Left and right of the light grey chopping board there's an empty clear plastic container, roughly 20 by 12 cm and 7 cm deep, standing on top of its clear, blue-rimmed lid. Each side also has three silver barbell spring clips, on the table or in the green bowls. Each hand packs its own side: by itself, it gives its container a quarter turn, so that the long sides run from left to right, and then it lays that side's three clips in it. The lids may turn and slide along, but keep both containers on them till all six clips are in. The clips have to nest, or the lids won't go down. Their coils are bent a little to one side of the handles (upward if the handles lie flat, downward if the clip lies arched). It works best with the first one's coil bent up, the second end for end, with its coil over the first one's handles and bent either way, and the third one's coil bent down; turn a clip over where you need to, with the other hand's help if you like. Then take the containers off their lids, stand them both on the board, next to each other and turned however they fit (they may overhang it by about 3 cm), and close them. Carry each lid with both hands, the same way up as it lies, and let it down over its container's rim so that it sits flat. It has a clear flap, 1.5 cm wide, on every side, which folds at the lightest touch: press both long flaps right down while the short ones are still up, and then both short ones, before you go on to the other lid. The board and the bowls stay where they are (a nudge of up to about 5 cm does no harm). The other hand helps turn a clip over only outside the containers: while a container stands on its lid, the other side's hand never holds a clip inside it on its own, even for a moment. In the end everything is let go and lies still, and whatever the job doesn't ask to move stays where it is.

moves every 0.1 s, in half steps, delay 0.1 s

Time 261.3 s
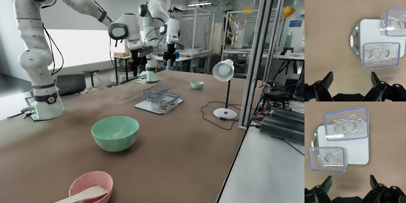C521 R480562534512598516442520421088e364450500 L531561603488598483442480421087e493448713

R506498501 L502502496
L502502496
L502502496
L500502497
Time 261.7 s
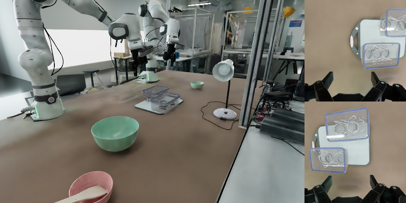C521 R481562534512598516442520421088e365450500 L531561603488598483442480421087e493448713

hold
hold
hold
hold
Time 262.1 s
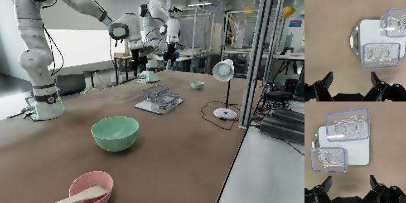C521 R481562534512598516442520421088e365450500 L531562602488598483442480421087e494448713

hold
hold
hold
hold
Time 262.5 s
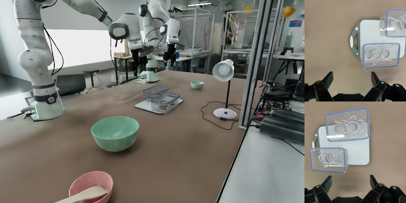C521 R481562534512598516442520421088e365450500 L531562602488598483442480421087e494448713

hold
hold
hold
hold
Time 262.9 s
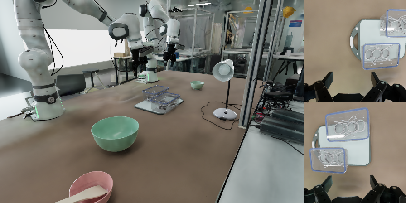C521 R481562534512598516442520421088e365450500 L531562602488598483442480421087e494448713

hold
hold
hold
hold
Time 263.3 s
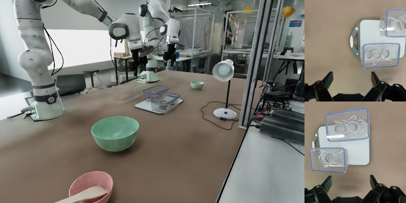C521 R481562534512598516442520421088e365450500 L531562602488598483442480421087e494448713

done
